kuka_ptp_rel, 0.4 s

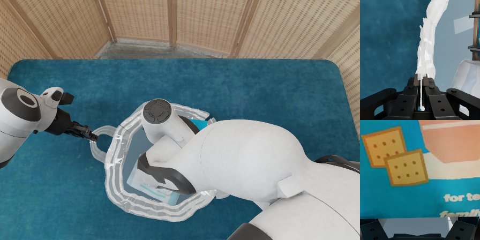R joints 17 30 16 -128 -19 157 97, 443 59 15, 1 1 -100, -100 5 -1, 68. L joints 11 11 7 -139 -39 126 11, 422 287 107, -8 -55 -83, -12 -82 55, 2. Camera 232 -7 856, 35 1 -94, 8 -100 2

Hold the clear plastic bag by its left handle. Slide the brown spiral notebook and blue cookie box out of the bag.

R: PTP_REL {A1 -2.87, A2 -2.52, A3 -0.17, A4 -4.80, A5 -0.32, A6 2.63, A7 -3.79}
R: GRIP(68.0)
L: PTP_REL {A1 -0.11, A2 -0.04, A3 0.05, A4 -0.08, A5 -0.05, A6 0.02, A7 -0.01}
L: GRIP(0.2)
